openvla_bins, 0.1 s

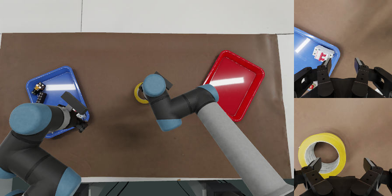R 24 -3 806, 0 14 99, 76 64 -9, 85. L -282 85 666, 0 13 99, 76 64 -8, 48. Camera 876, 0 -13 -99

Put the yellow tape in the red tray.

127 128 132 129 128 128 144 128 128 128 128 128 128 144
